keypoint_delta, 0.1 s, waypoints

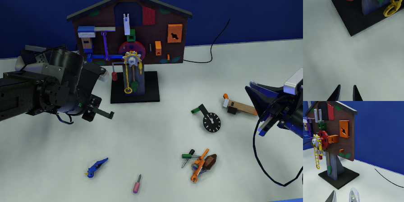R 224 430 435, -70 -8 71, 71 0 70, 14. L -155 528 467, 17 80 57, 90 11 -42, 13. Camera 618, 0 73 68, 100 0 0

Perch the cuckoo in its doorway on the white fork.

R500500500504501504498501498 L463526479535519408549536414
